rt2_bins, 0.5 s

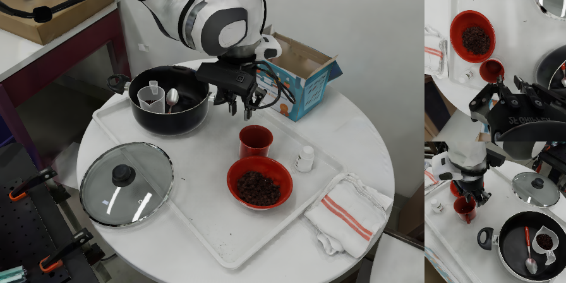R 671 -65 145, 4 -7 -100, -31 95 -8, 35. Camera 197 -524 711, 44 54 -72, 78 -62 2

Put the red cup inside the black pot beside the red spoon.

0 130 124 126 127 129 129 151
